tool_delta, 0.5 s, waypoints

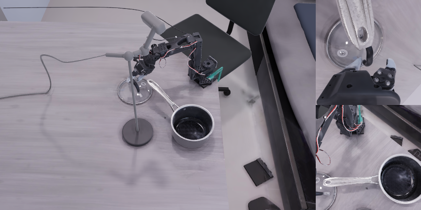R -87 857 739, -49 87 -11, -72 -47 -50, 45. Camera 930, 0 81 58, 100 0 0

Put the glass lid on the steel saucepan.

R501506512499500500485
